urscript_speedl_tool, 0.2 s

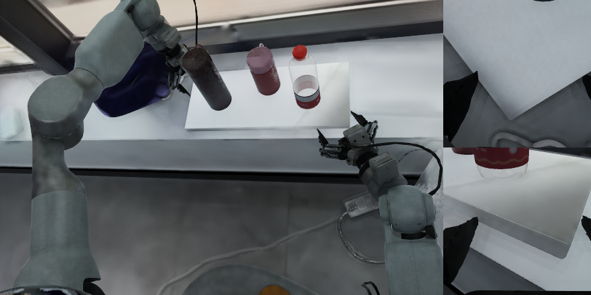R 30 857 415, -37 30 88, 92 0 39, 92. L -341 853 595, 17 97 -16, -70 1 -72, 92. Camera 1260, -28 88 39, 95 31 0

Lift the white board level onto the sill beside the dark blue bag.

speedl(in_tool([-0.004, 0.002, -0.001, 0.00, 0.01, 0.00]), a=5) # right
rq_move(0) # right
speedl(in_tool([0.000, 0.000, 0.000, 0.00, 0.00, 0.00]), a=5) # left
rq_move(0) # left
